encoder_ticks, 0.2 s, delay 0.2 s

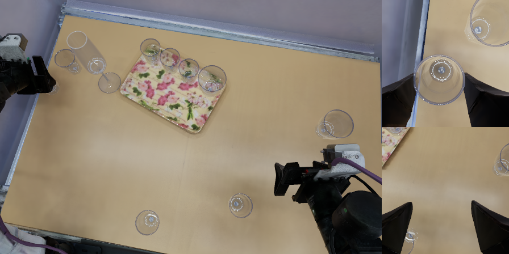R joints 11 58 49 -21 -1 0, 323 -240 208, 84 17 -52, 20 -98 -1, 83. L joints 24 115 82 -14 10 11, 475 492 64, 67 11 -73, 17 -99 0, 62. Camera 234 -11 757, 24 4 -97, 16 -99 0
2168,2712,2605,1814,2037,2049,83,2317,3361,2985,1888,2166,2173,62

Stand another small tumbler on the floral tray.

2168,2712,2605,1814,2037,2049,83,2304,3258,3065,1708,2181,2186,45
